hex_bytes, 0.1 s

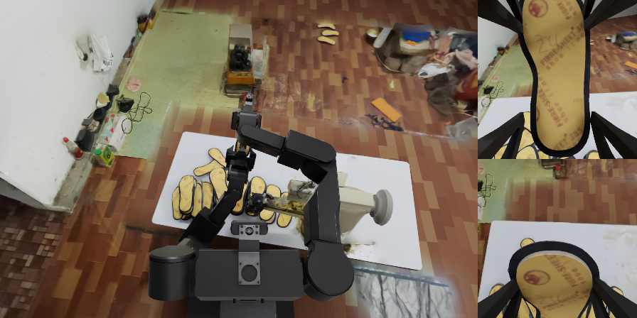R 45 936 715, 0 84 54, 99 6 -10, 66. L 31 1000 629, 11 35 93, 99 8 -14, 70. Camera 1312, 2 86 50, 100 -2 0

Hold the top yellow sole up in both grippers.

8008008008008008006788008057FD800800800472
